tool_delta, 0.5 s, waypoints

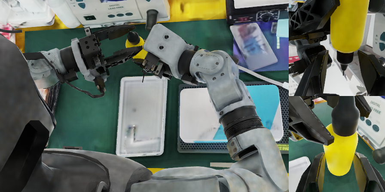R -161 648 303, -85 32 43, 45 1 89, 34. L -164 592 306, 93 14 33, -34 0 94, 39. Camera 698, -22 93 30, 97 23 0

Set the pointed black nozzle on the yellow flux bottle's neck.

R486500504500500500466 L503499502485553493501
